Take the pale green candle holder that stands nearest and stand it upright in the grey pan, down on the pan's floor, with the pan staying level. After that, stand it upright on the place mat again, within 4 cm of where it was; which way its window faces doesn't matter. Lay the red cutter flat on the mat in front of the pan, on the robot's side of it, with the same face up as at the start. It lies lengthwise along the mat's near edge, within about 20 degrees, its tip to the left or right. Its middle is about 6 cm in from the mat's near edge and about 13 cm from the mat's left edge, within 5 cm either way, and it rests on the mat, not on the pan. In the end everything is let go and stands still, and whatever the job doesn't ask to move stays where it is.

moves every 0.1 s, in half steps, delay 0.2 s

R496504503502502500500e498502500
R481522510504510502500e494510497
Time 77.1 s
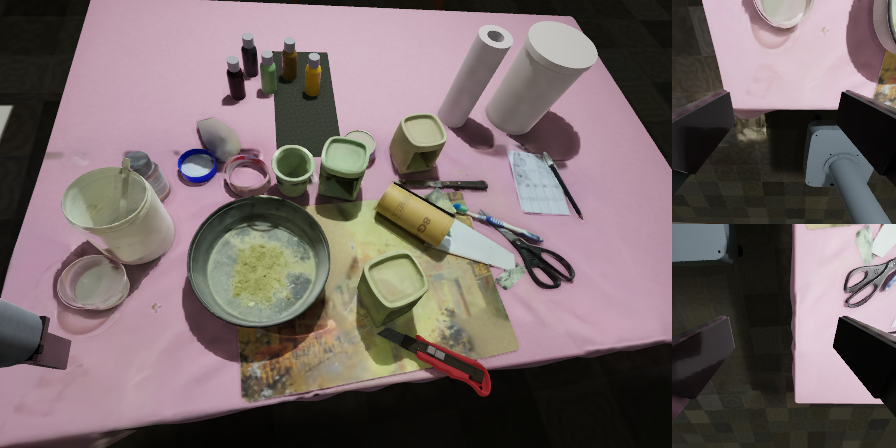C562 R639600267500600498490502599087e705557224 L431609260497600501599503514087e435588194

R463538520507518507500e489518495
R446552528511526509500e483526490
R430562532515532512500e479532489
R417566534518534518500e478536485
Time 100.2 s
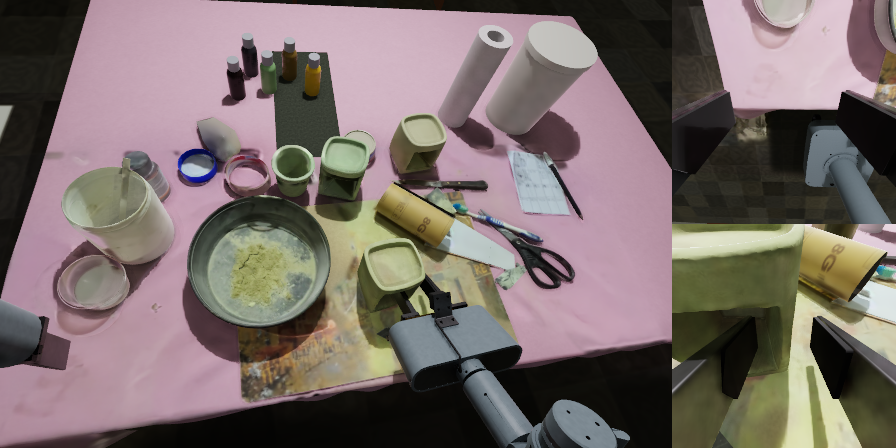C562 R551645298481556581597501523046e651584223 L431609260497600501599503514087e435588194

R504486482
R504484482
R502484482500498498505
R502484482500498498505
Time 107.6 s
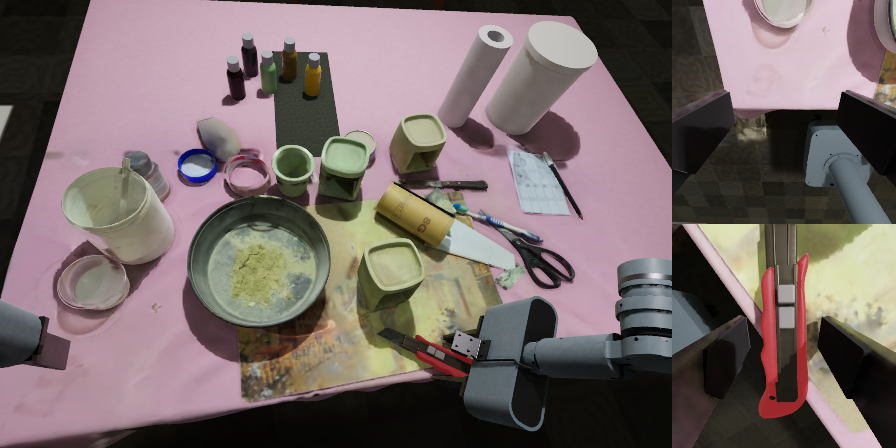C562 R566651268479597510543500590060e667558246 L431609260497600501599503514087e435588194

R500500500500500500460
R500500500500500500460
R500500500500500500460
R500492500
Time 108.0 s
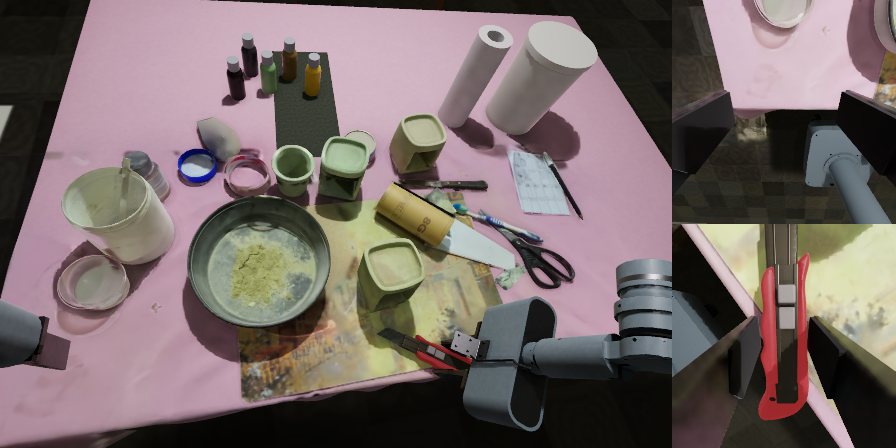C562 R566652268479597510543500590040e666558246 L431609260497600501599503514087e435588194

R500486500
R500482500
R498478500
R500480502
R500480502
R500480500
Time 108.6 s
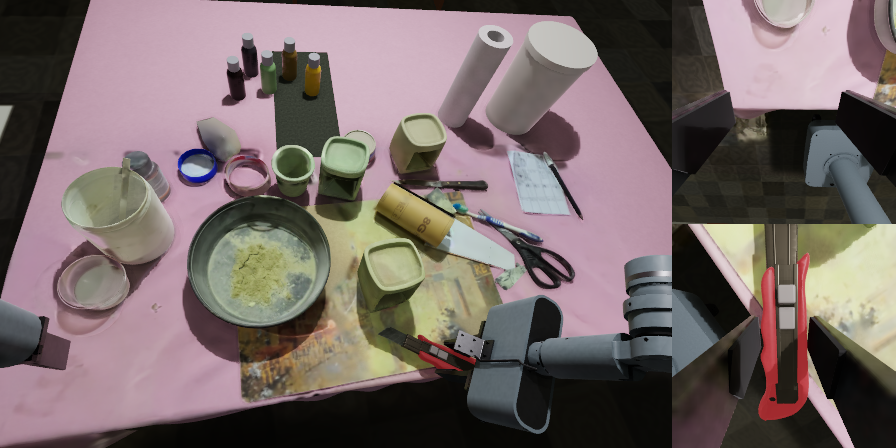C562 R566648268480597510542500591040e667557247 L431609260497600501599503514087e435588194

R500480500
R500490502
hold
hold
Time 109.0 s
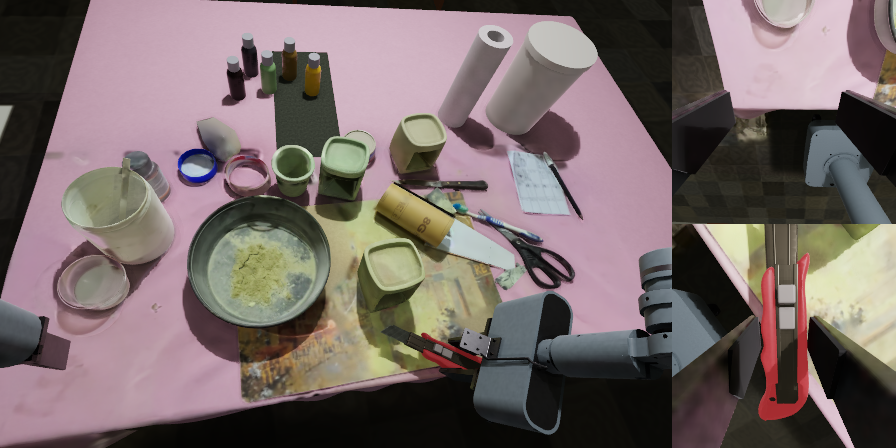C562 R566644268480597510542500591040e667555248 L431609260497600501599503514087e435588194

hold
R492500499500496500490e492500503
R471506503498488500490e471500508
R445512505496480500490e444498515
R423514505496472498490e419496518
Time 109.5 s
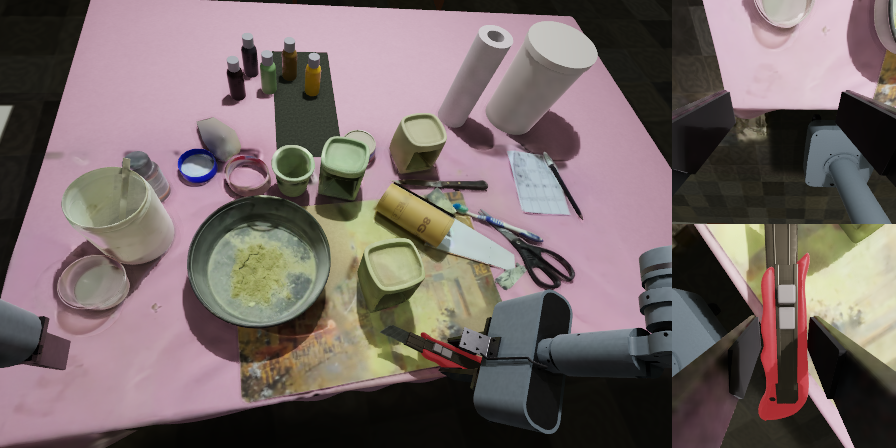C562 R565644268480597509540500592040e665555249 L431609260497600501599503514087e435588194

R405512504498466500490e401492520
R393508505498464502490e391486517
R391502503500462500490e384480512
R393498503502462500490e387476504
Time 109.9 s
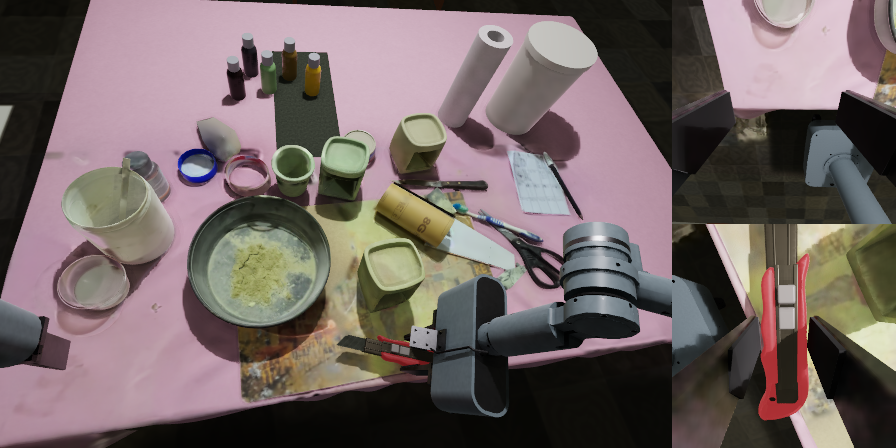C562 R547647270479598502518502598040e648554252 L431609260497600501599503514087e435588194

R401494500502466502490e397476499
R413490499502472502490e412476495
R436490500504480502490e434480494
R462494499502488502490e462488495
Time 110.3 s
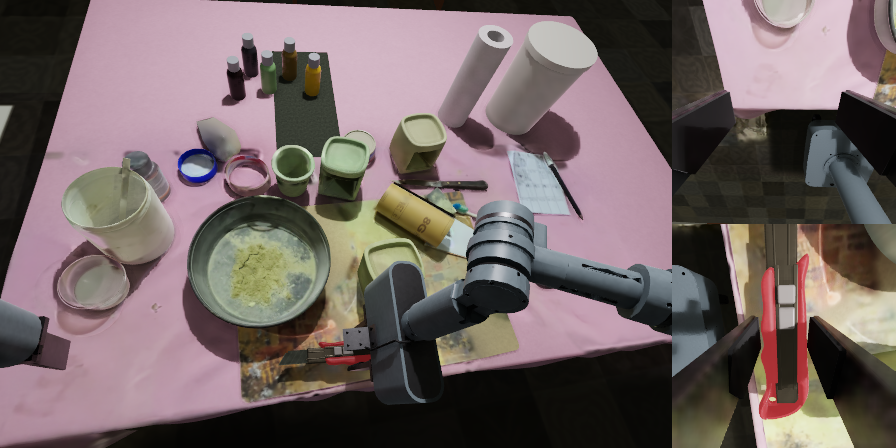C562 R526647270478598497491501600040e626549253 L431609260497600501599503514087e435588194

R486498498e484496498
hold
hold
hold
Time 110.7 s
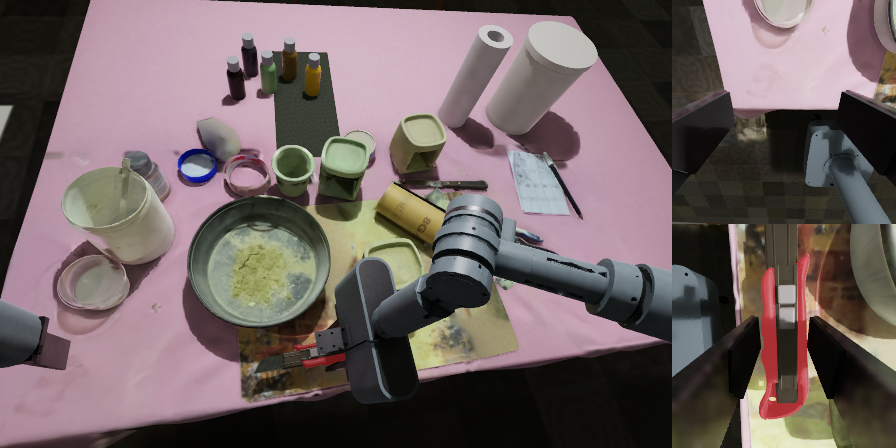C562 R518646270477597496483500598040e618547252 L431609260497600501599503514087e435588194

hold
R500506504
R499512508
R499516510
R497518508
R499514506
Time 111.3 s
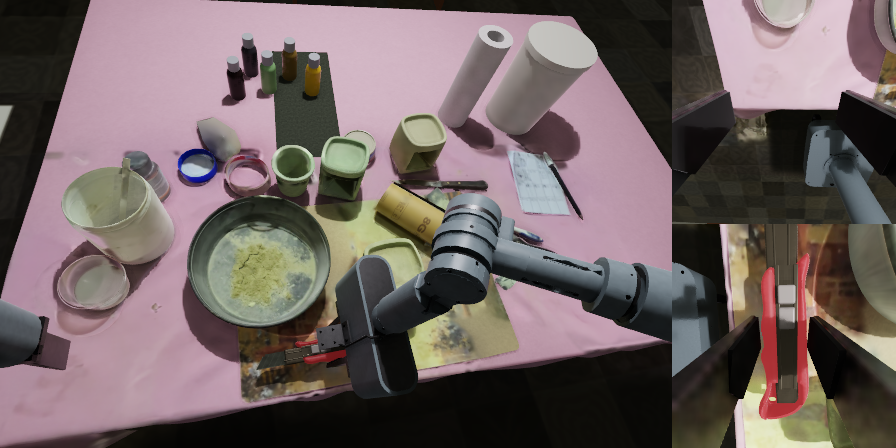C562 R519648272478597496483500598040e617547252 L431609260497600501599503514087e435588194

R500510502
R500508502
R498508500
R500508500
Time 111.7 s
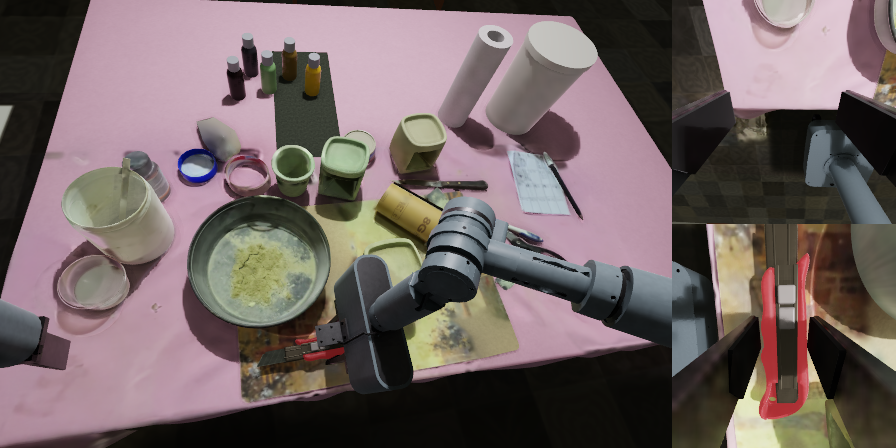C562 R519650273478597496483500598040e616549251 L431609260497600501599503514087e435588194

R500508500
R500506500500500500516
R500502498500500500516
R500502498500500498511
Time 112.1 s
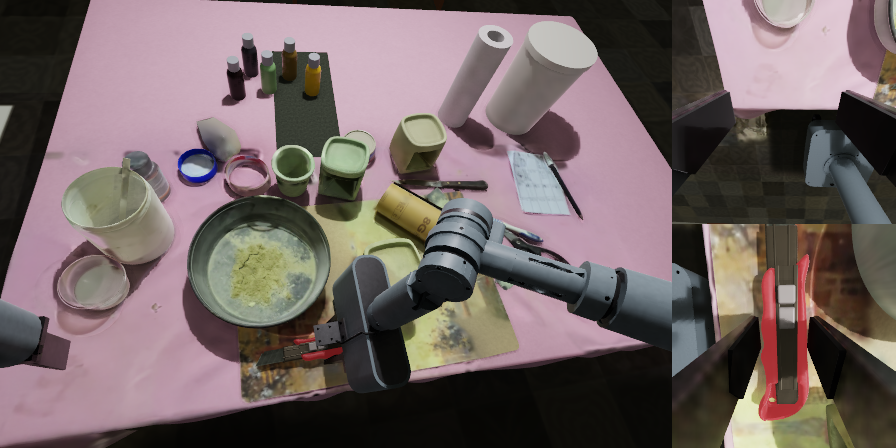C562 R518651273477597496483500599042e615549250 L431609260497600501599503514087e435588194

hold
Re502510496
Re504510497
R498490498
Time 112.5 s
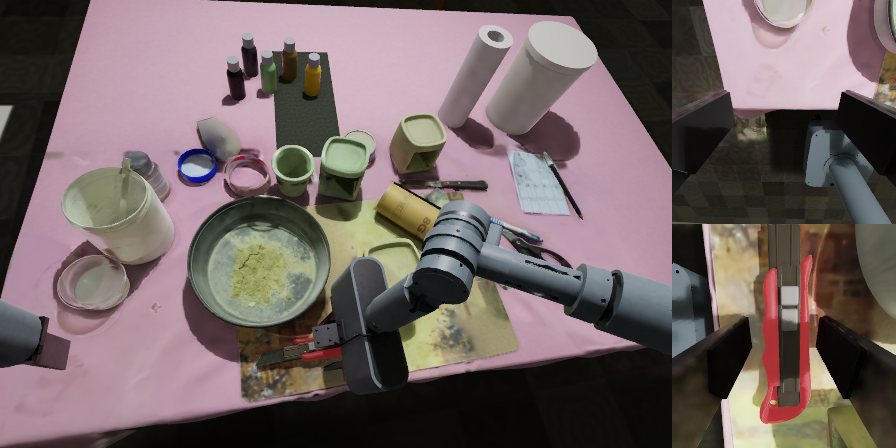C562 R518652273478597496483500599056e615549250 L431609260497600501599503514087e435588194

R504482500
R506476503
R508476503
R508476501
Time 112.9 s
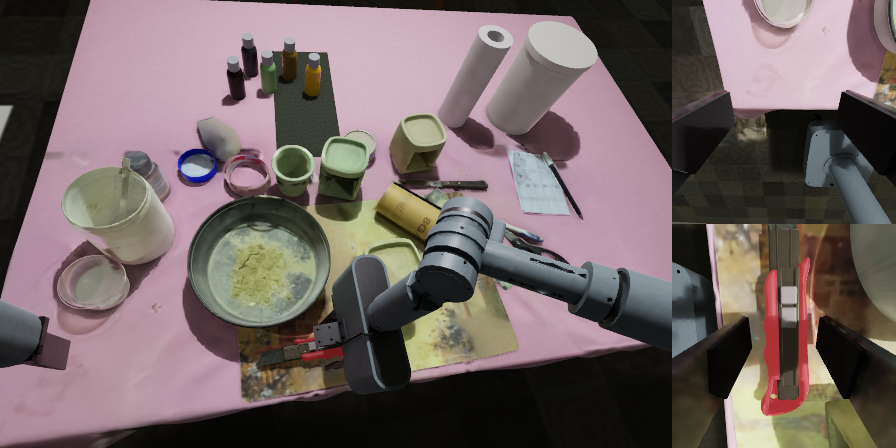C562 R518650273478597496483500599056e616549250 L431609260497600501599503514087e435588194

R506476499
R506476497
R509478495
R509478495
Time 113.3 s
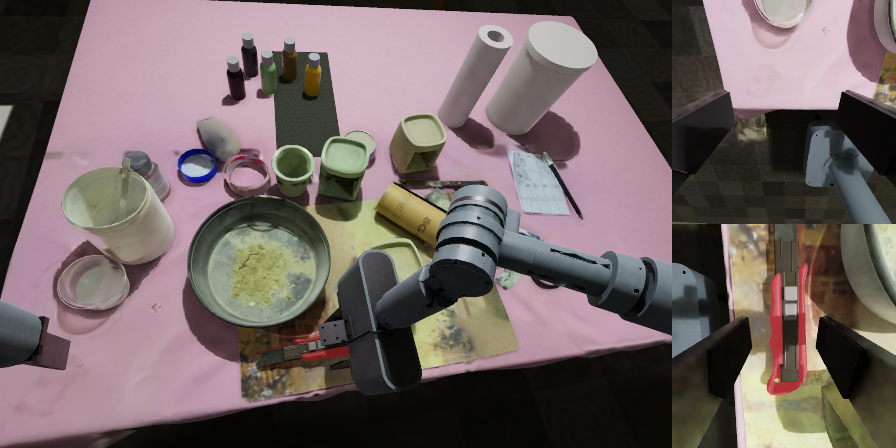C562 R520644272478597496483500599056e619547253 L431609260497600501599503514087e435588194

R507476495
R507478495
R507480495
R502488500
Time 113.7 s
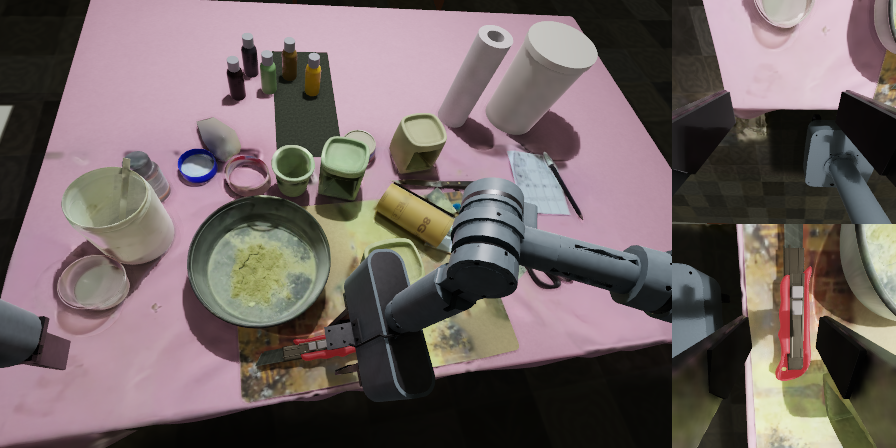C562 R521639270478597496483500599056e622545254 L431609260497600501599503514087e435588194

R500496504
hold
hold
hold
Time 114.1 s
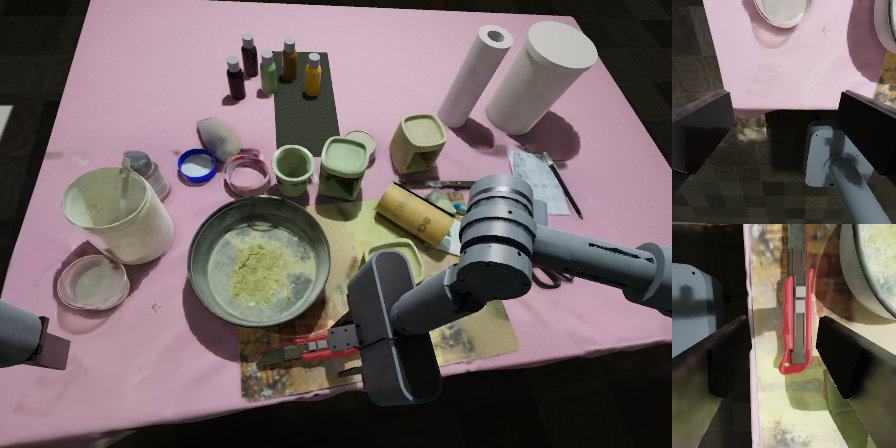C562 R522637269478597496483500598056e623544255 L431609260497600501599503514087e435588194

hold
hold
hold
hold
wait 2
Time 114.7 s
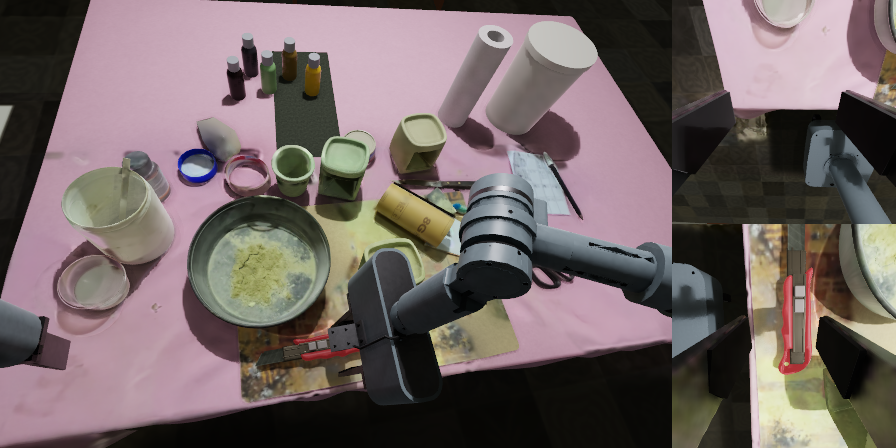C562 R522637269478597496483500599056e623544255 L431609260497600501599503514087e435588194

hold
hold
hold
hold
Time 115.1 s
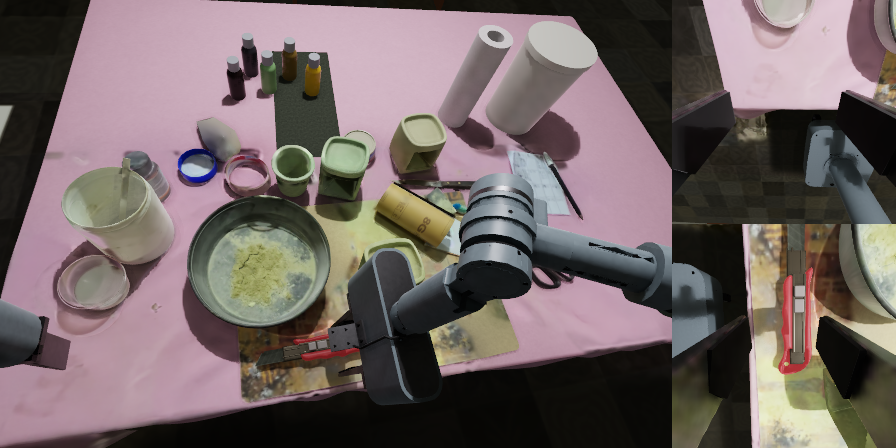C562 R522637270478597496483500599056e623544255 L431609260497600501599503514087e435588194

done
